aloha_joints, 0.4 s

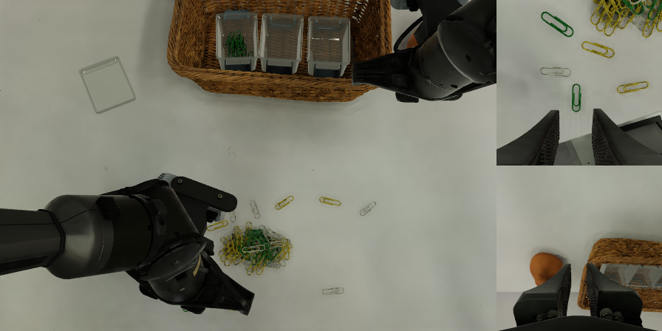R joints 24 96 -61 -16 39 33, 361 -194 149, 36 -1 -93, 1 100 -1, 16. L joints -57 103 -45 3 37 -38, 150 76 51, 0 0 -100, -39 -92 -1, 23. Camera -8 -1 724, 43 0 -91, -2 -100 -1
[-0.986, 1.793, -0.789, 0.046, 0.644, -0.658, 0.23, 0.412, 1.682, -1.058, -0.279, 0.686, 0.580, 0.16]

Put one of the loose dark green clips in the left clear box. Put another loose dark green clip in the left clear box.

[-0.986, 1.793, -0.788, 0.046, 0.644, -0.658, 0.23, 0.404, 1.679, -1.049, -0.283, 0.672, 0.578, 0.16]
